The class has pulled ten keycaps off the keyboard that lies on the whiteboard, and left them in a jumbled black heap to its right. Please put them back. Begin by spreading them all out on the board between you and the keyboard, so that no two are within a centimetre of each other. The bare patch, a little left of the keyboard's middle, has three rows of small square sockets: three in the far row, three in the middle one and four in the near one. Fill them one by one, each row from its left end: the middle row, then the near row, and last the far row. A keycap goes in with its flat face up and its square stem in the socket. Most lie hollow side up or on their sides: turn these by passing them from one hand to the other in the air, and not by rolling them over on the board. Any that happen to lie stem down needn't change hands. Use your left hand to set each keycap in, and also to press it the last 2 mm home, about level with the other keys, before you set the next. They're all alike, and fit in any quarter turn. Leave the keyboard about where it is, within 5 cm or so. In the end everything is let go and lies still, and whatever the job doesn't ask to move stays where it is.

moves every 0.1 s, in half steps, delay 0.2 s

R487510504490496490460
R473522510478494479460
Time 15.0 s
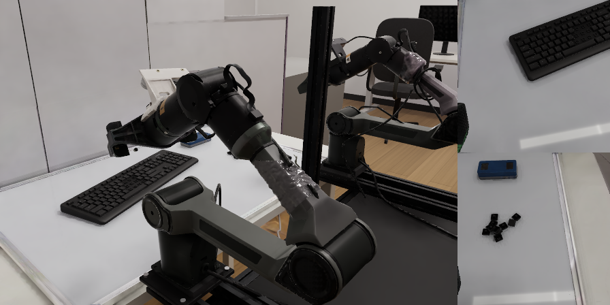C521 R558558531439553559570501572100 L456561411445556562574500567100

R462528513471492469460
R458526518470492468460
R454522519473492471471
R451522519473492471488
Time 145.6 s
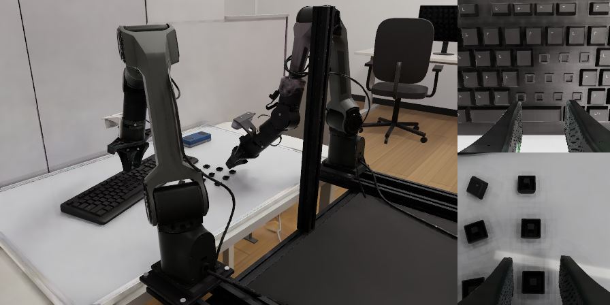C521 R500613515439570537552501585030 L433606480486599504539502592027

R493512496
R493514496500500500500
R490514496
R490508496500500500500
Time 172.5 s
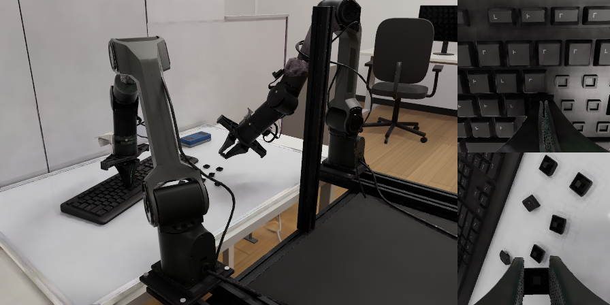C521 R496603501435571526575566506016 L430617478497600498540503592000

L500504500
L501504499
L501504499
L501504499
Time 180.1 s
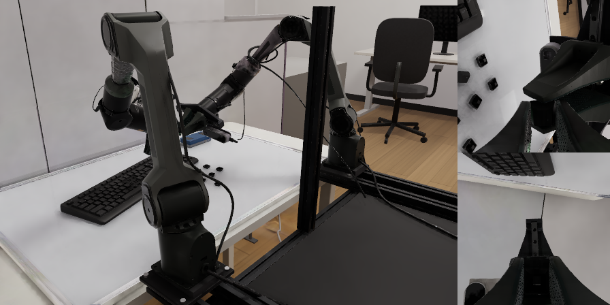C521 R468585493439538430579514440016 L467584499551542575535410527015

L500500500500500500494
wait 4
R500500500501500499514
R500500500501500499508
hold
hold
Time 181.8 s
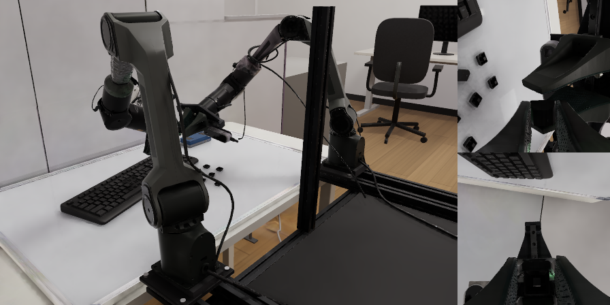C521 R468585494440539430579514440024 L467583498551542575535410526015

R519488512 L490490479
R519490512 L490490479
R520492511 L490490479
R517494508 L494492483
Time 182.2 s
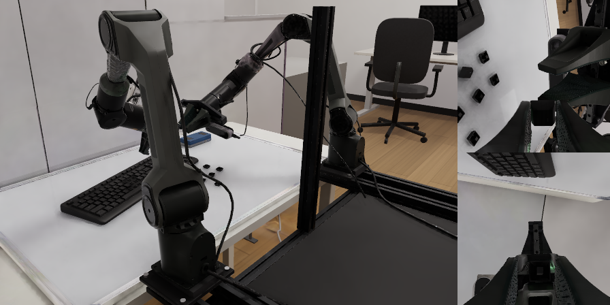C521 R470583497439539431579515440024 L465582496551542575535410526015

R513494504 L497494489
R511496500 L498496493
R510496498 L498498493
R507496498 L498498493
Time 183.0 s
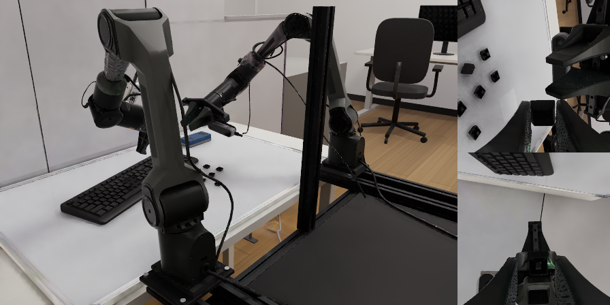C521 R472582498440538430579514440024 L464581494551542575535410526015

hold
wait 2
R500502500500500500507 L483502489490496504490
R500502500500500500507 L466504475482492507490
R500500500529482534500 L454516478473488513504
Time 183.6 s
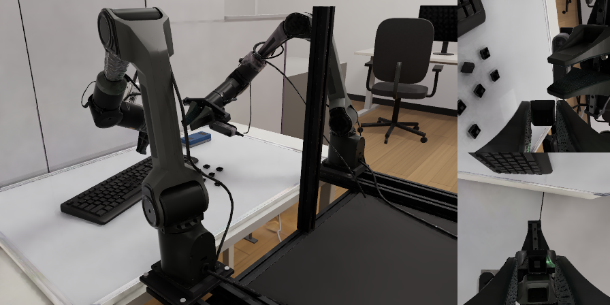C521 R472582498440538430579514440025 L464581493551542575535410527015

R500500500558466567500 L446526490468486519500
R499500501578452592500 L442532499465484522490
R499500501586450601500 L442534502465484522490
R497500500588448602500 L446536506465484522504
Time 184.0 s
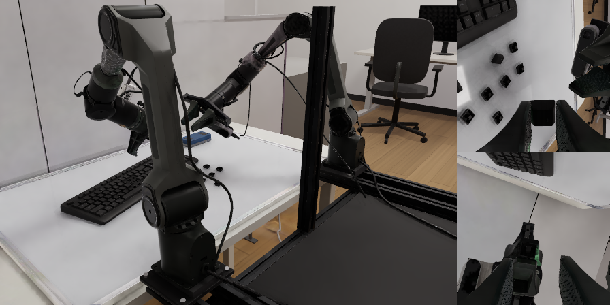C521 R472583498440538430579539454030 L458584488546556570538417542015

R497502500589448603500 L449538509465486522500
R504512496575468564500 L451542511465486522490
R511522491560488527500 L449546509465486522490
R515530490550506501500 L449546509466484520504
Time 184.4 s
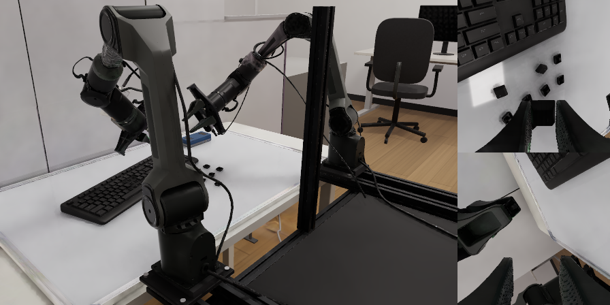C521 R471584500440538430549587505030 L449589487534573559542432560015

R518534487548510494500 L448544511466484520500
R518536490548512494500 L448542514466484520490
R520538491548512494500 L448542514466486520490
R518538493549510495500 L451542511466486520504
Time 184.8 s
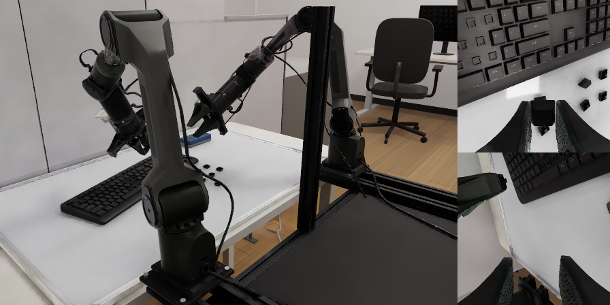C521 R474587499438553442546584529030 L442596485524587544543450575015

R518536493549508495500 L455542509466488520500
R518536493549506498500 L459544508465488519490
R520534494550506501500 L459544508466488520490
R520534494551504502500 L466546506466488520504
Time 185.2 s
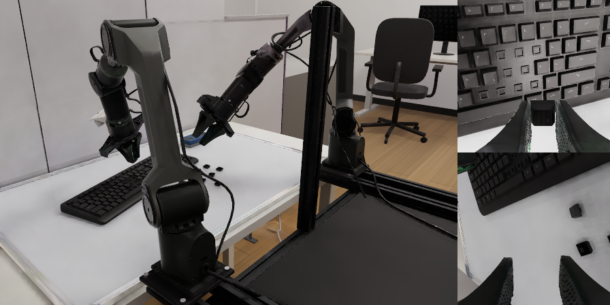C521 R478593498438568461550573548030 L434603484511596527542471586015

R518532495551502502500 L473548505466488520500
R517530497551500505500 L486540506475492515490
R517528497550500506500 L497530506485494510490
R516528498551496508500 L504520507493498507504
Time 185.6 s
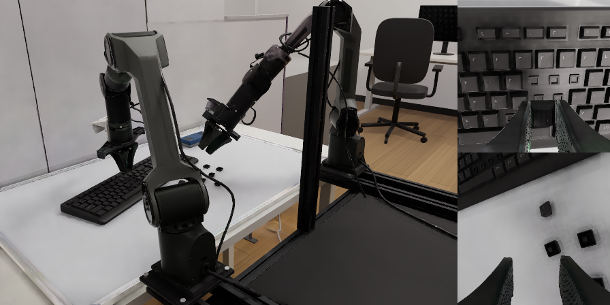C521 R482598496439576479550558565030 L428609483500600508538493592015

R516526498550496509500 L504516510
R513526498550494509500 L504514510499504504490
R513530498550492509500 L506516508
R511530500550490509500 L507518507500504503504
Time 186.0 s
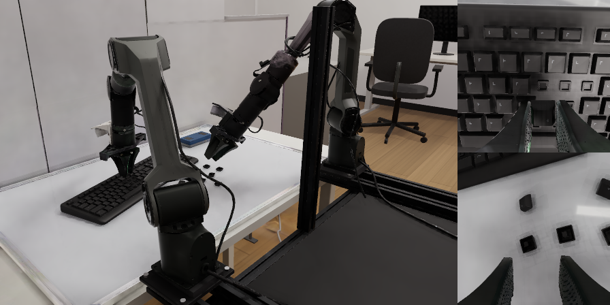C521 R486602494437578497546540579030 L429612482497600502536499593015

R510528501548490511500 L509520508
R503516503536494509500 L507518507500502503490
R499514504526496508500 L506514511
R496514504518496507500 L504514513503504503504
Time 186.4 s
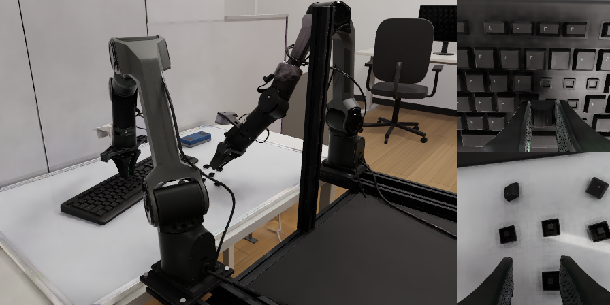C521 R489606494434575511539521589030 L429613481496600500537501593015

R497516503517496505500 L504514513
R497516503516496504500 L503514511501504501490
R497514503516496504500 L502514513
R497514503514498505500 L504514513501504501504
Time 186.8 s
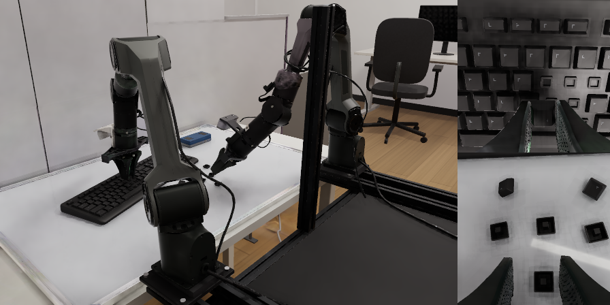C521 R489609494433572516537514592030 L430613481496600500537501593015

R497510503514498505500 L503512514
R496504501510498504500 L503508514503504503490
R496500501507498504500 L502508513
R494498503507498504500 L502508513503504503504
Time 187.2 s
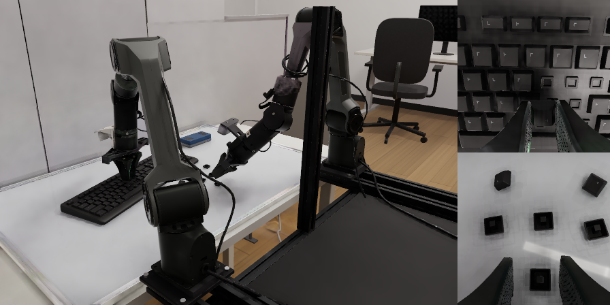C521 R489611494433571519536510593030 L430614481496600499537502593015

R494498503507500504500 L502508513
R496498504506500503500 L502508513504502501490
R497498503 L500506508
L499502504501500501504
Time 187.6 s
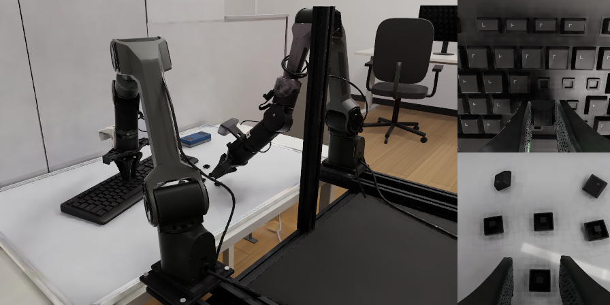C521 R489611494432571520536508593030 L430615482495600500538502592015

hold
L501500499500500500490
hold
L501500499500500500504
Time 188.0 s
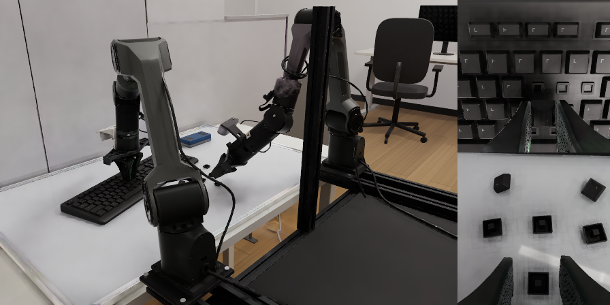C521 R489611494431570520535507593030 L430615483495600501539501592015

hold
L500500500500500500490
hold
L500498500500500500504
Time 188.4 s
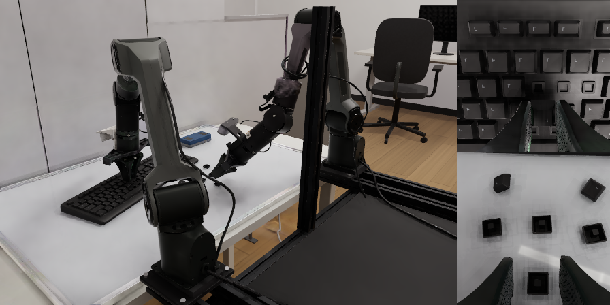C521 R489611494431570521535507593030 L430615482495600501539501592015

R497512497506500497500 L503502500
R497522497510502496500 L506504500500502500490
R494526497511502494500 L506504500
R494522500507504496500 L504504501500502500504
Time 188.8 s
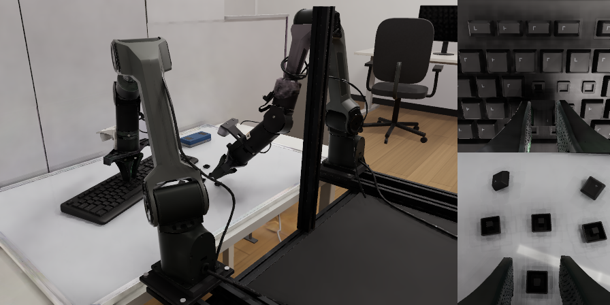C521 R489612494432570522535505593030 L430616482495600501539501592015

R494516500
R496514499 L500502500500500500490
R496514499 L501502499
R494510497 L501502499499500501504
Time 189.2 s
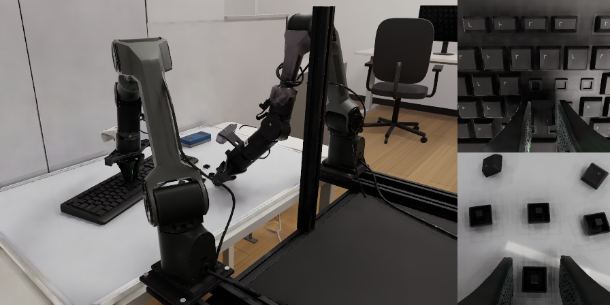C521 R489616495435572526537499593030 L431616483495600501539501592015

R493504496 L501504499
R493498496 L503504500499502501490
R493496496 L501504499
R493496496 L501506499499502499504
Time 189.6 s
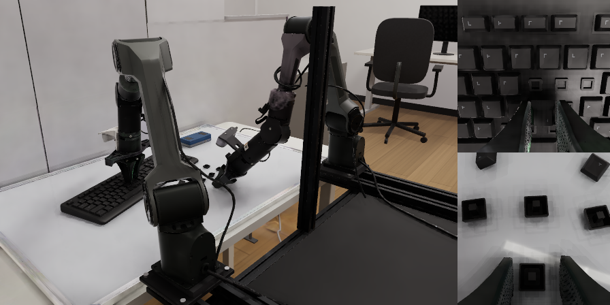C521 R490618495436572527538499593030 L431616482494600501539501592015

R493496496 L501506499
R494496497 L503506497500502500490
R497498497 L501506499
L501504499500500500504
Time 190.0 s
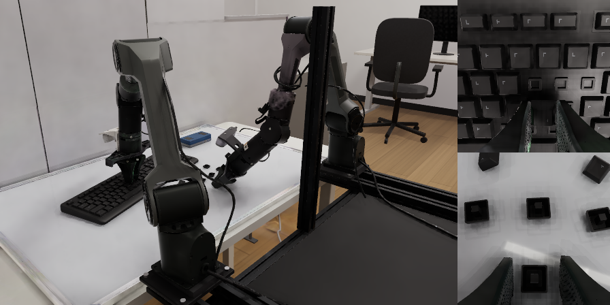C521 R489618494435571526537500593030 L431617482494600501540502592015

hold
L500500500500500500490
R500500500500500500479 L500500500500500500514
R500500500500500500479 L500500500500500500507
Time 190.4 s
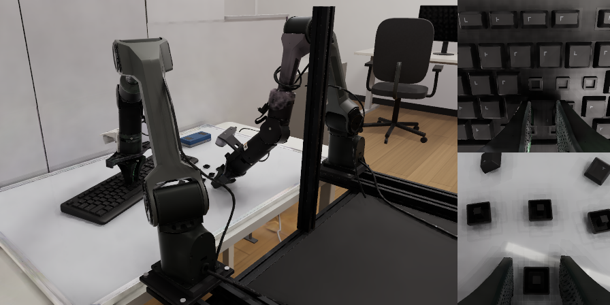C521 R489618494435571526537500593030 L432617482494600501540502592015

R500500500500500500489
R500500500500500500495
R500500500500500500495
R500500500500500500495
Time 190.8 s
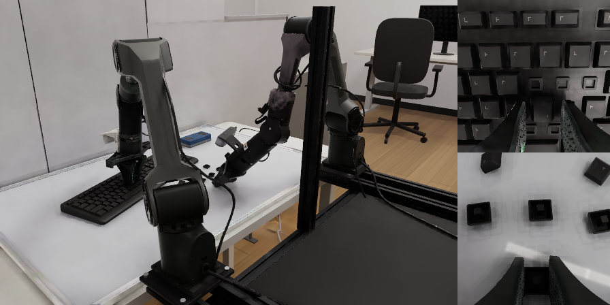C521 R489618494435571526537500593015 L432617482494600501540502592022

R500500500501500499505
R500472500 L500494500
R500450500 L500488500
R503440500 L500484500501500501500
R504458499 L500486500
R504466496 L500486500
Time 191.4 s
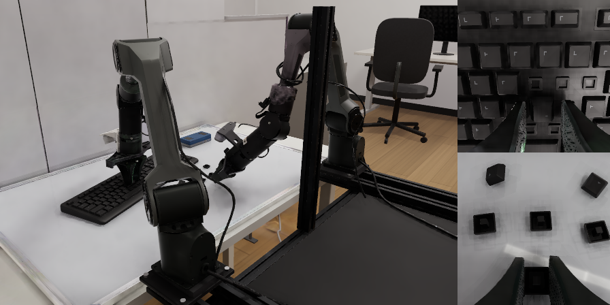C521 R488613494434570527537499593015 L432617482494600501540502592022

R504470496 L500488497
R503468494 L500488497
R504472496 L499490499
R504478496 L499490499
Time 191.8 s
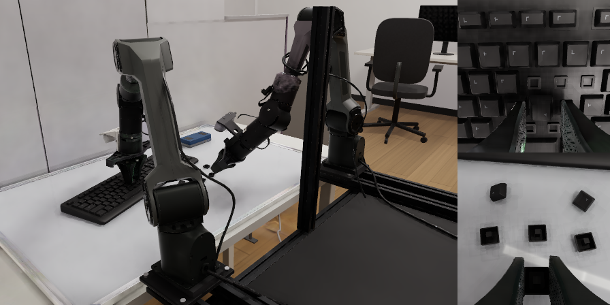C521 R488607495435570528537499593015 L432617482494600501540501592022

R503480494 L499492499
R501482493 L500494500
R501480493
R503482494
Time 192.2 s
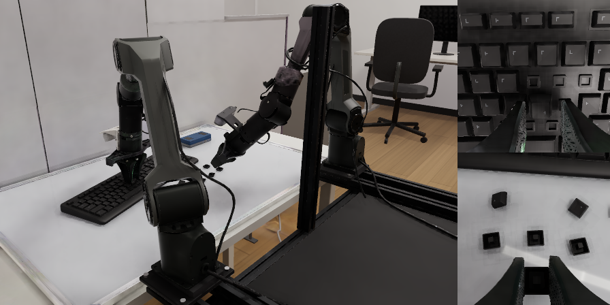C521 R488603495435570528538498593015 L432616483494600502540501592022

R503488494
R501494493
R501498493
R501498493
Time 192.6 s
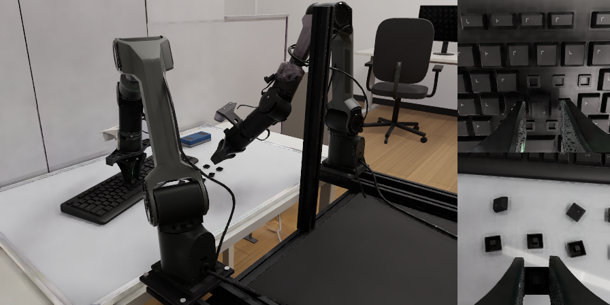C521 R488601495435570528538498593015 L432616483494600502540501592022

R501498493
R501498493
R501498493
R501498496
hold
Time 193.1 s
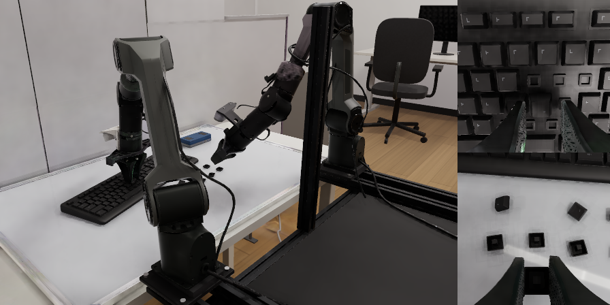C521 R489600495435571527537499593015 L432616482494600502540501592022

hold
hold
hold
R500500500469534512500 L500500500500500500478
R500500500438566524500 L500500500500500500478
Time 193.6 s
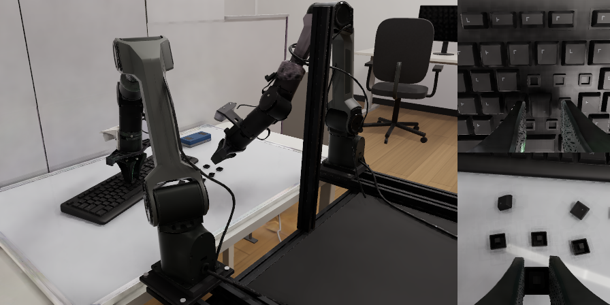C521 R489600494435571526537500593015 L432616482494600502540501592022

R500500500414592534500 L500500500500500500492
R500500500406600537500
R500500500404602538500
R499500501404604538500
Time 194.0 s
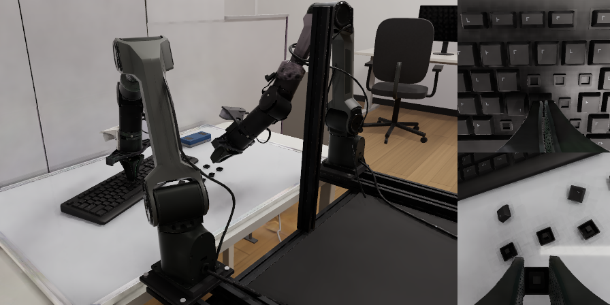C521 R490602494435571527564532570015 L432616482494600502540501592000

R499500501435570526500
R499500501466538515500
R500500503490512504500
hold
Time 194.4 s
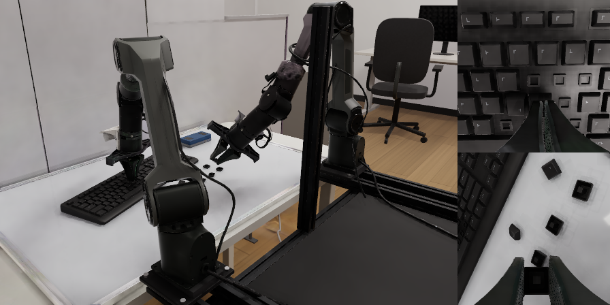C521 R491603492435571527576564511015 L432616482494600502540501592000

hold
L499504501
L494508503
L497518497497500497500
L500528492494500497500
L501538487491500497500
L503542483490500496500
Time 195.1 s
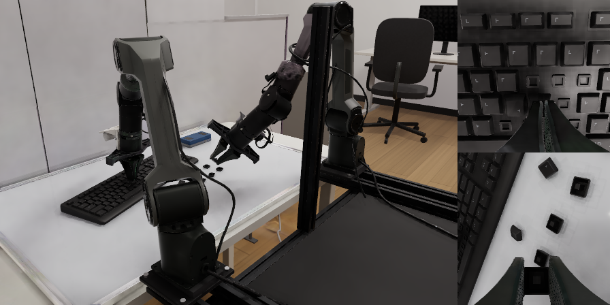C521 R491603492435571527575566507015 L432616483494600502540501592000

L501536484490500496500
L503534486491500497500
L501532487493500496500
L500514494497500497500
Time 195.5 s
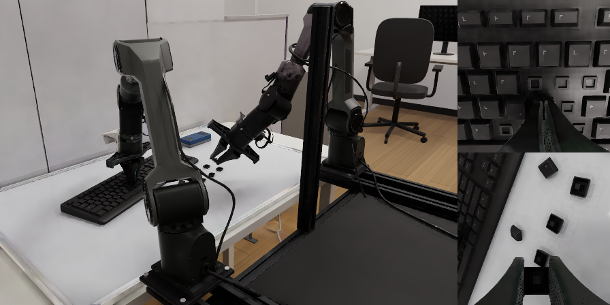C521 R491603492435571527575566507015 L432618482494600500540502592000

L497498500500500500500
hold
L497504500
L497504500
L497504500
L499504499
L499504499
L499504499
L499504499
L499504499
L499504499
L499504499
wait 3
R494496503483504500500 L501480501510502496527
R489490506469506500500 L504458501520506491527
R483486506458508501500 L510446501527508487518
R480484503453506502500 L516440507535508484500
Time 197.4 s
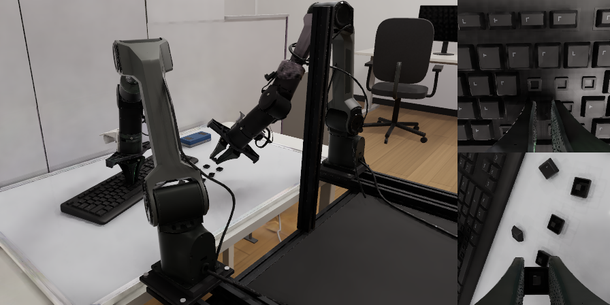C521 R490603492435572525575566504015 L432617482495600501541501591016

R480482500451506502500 L523442511538508484500
R479478499449506504500 L528444511541510484500
R476476499449504504500 L531446511541510484500
R473474499449504504500 L533448512539510485500
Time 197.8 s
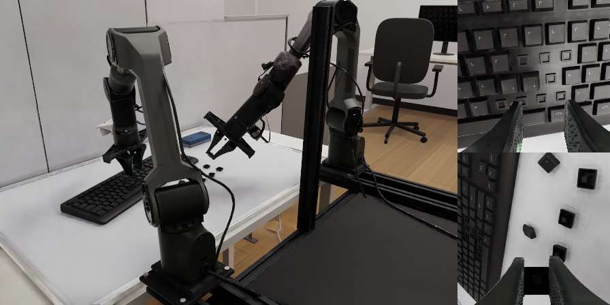C521 R488601493436576511574565483015 L435609483505598517544482588026

R472470498449502504500 L536450512539508485500
R472468498449502506500 L537450511539508485500
R472466498448500505500 L537450511539508485500
R469464498448498505500 L537450511539508485500
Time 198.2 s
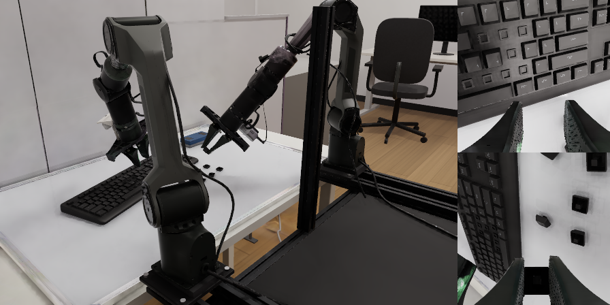C521 R484598494435576494572559464015 L441602485517592535546461580026

R469464498448498505500 L537450511539508485500
R472470498448496505500 L536452509539508485500
R473472499448494505500 L537450508539508485500
R473472499448492505500 L538450506539508485500
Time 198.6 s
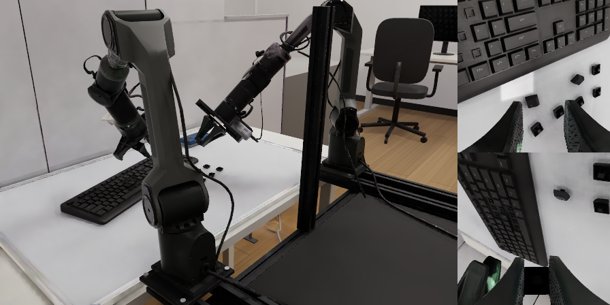C521 R480593495433570475570549448015 L448596487528581552545441568026

R470468499448490505500 L544450506539508482500
R469466498446488504500 L544450506539510482500
R470466496449486504500 L544452506537510482500
R477470495453484505500 L540456508534508485500
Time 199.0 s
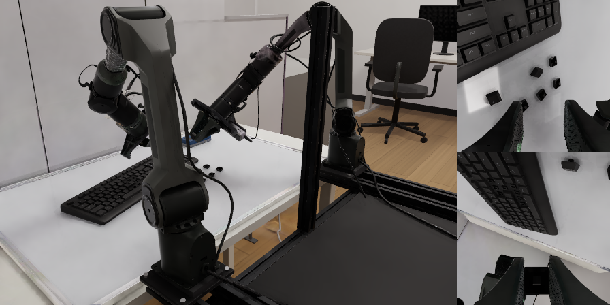C521 R475590496433560456571535439015 L454590489537566565541425552026

R483476495463486503500 L533462507528506488500
R484480490473488505500 L528472508521504493500
R484484488479492505500 L524480510515504493500
R484488488482492505500 L523486511511504494500
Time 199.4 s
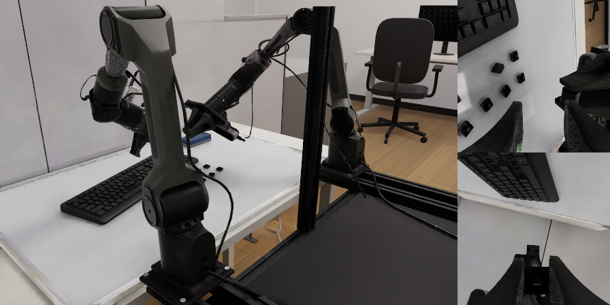C521 R472587495436548440575522438015 L459584492544552573537415538026

R483488489483494503500 L524490510510504493500
R481486490485494504500 L527494509508504494500
R481484490485496504500 L527496509508504494500
R484484490485496504500 L526496508508504494500
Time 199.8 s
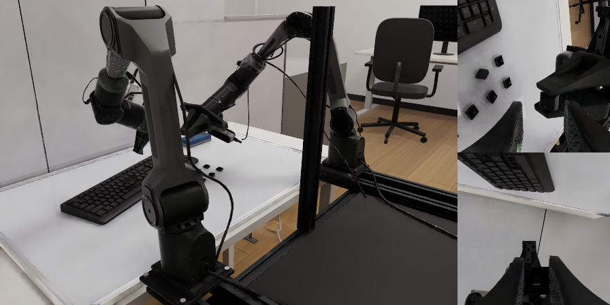C521 R470587494438544435577519440015 L461582494545547576535412533026

R489484492486498503500 L518498504506502494500
R493484493489498503500 L516498501
R494484494492500503500 L513498498
R494484494492500503500 L514500497
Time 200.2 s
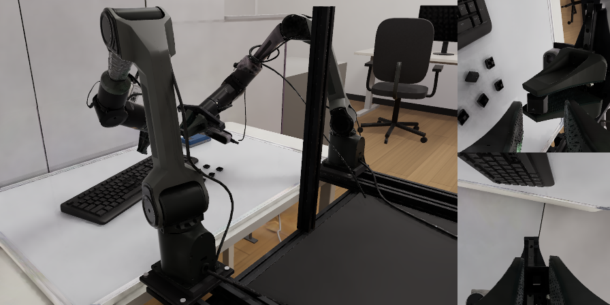C521 R468587493439542432578517440015 L463582495546543577535411529026

R496486496492500503500 L514500497
R496488496493500502500 L514500497
R497492497 L510498498
L507498498
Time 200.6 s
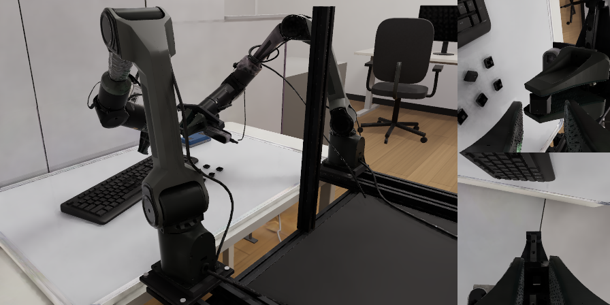C521 R468585493439540431578516440015 L463582495547543577534411529026

hold
hold
hold
hold
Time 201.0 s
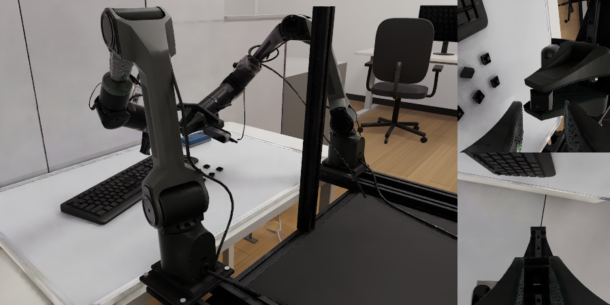C521 R468585492439538431578516440015 L465582495548542577533410529026

hold
L503502506500502500500
L506504511500504500500
L507506513
L506506517500504500500
L505506518500504500500
L505504518500504500500
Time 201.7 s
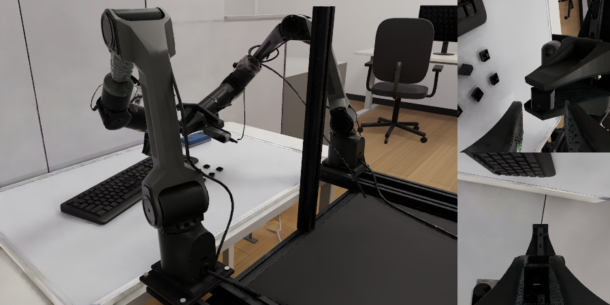C521 R468585492439538431578516439015 L466583496549543576533410529026

L502502516
L499500510
L496498507
L496498507
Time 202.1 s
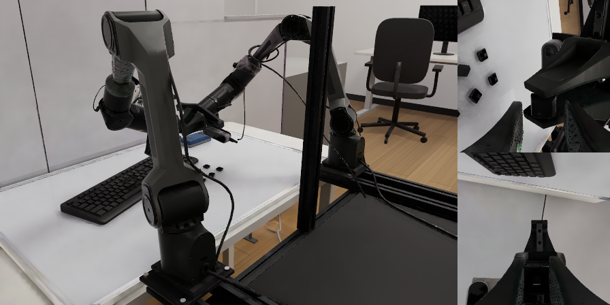C521 R468585492439538431578516439015 L468584498551543575533410528026

L497498506
L497498506
L496500504
hold
hold
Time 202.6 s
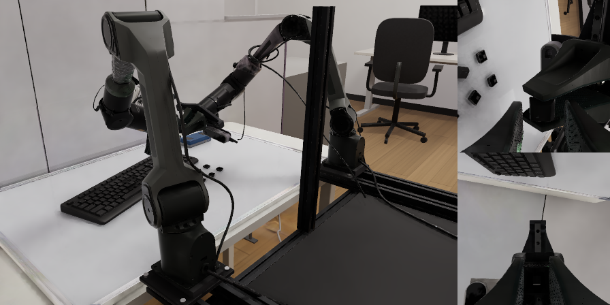C521 R468585492439538431578516439015 L467584498551542575533410528026

hold
hold
L500500500499502501482
L500500500499502501482
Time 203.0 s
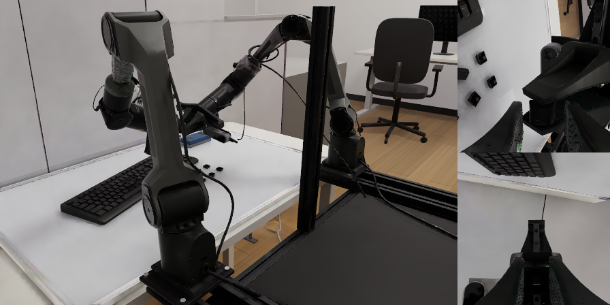C521 R468585492439538431578516439015 L467584499551542575533410528026

L499500499500500500491
L500500500501500501494
L501500499501500501494
L501500499501500501494
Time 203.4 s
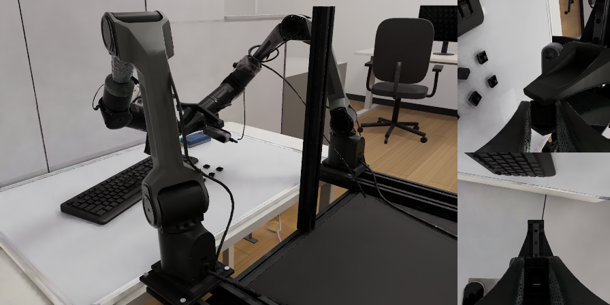C521 R468585492439538431578515439015 L467584499551543575534410529015

hold
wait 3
R500502500500500500514
R500502500500500500509
hold
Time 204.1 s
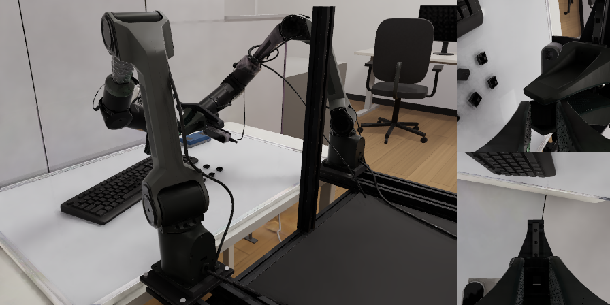C521 R467585492439538431578516440018 L467584499551543575534410528015

hold
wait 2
R507496510 L494494492
R513492515 L488490483
R517490520 L484488479
